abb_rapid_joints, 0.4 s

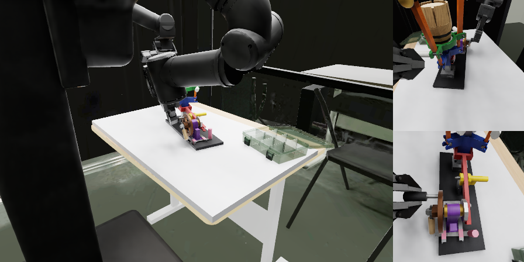R joints 148 -142 -73 -123 -97 -32 -63, 185 3 92, 34 30 -89, -21 -90 -38, 17. L joints 111 127 89 -70 -85 -65 36, 371 235 167, -16 -73 -67, 13 65 -74, 0. Camera -279 -695 402, 59 71 -40, 77 -64 0
T_ROB_R: MoveAbsJ [148.0,-142.2,-73.5,-122.8,-96.7,-31.7,-63.3], vmax, fine, tool0;
T_ROB_R: g_MoveTo 17.1;
T_ROB_L: MoveAbsJ [111.4,126.7,89.3,-69.6,-84.6,-65.3,35.6], vmax, fine, tool0;
T_ROB_L: g_MoveTo 0.0;

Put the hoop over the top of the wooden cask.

T_ROB_R: g_MoveTo 0.0;
T_ROB_L: MoveAbsJ [114.3,124.6,89.7,-75.1,-81.9,-62.3,33.0], vmax, fine, tool0;
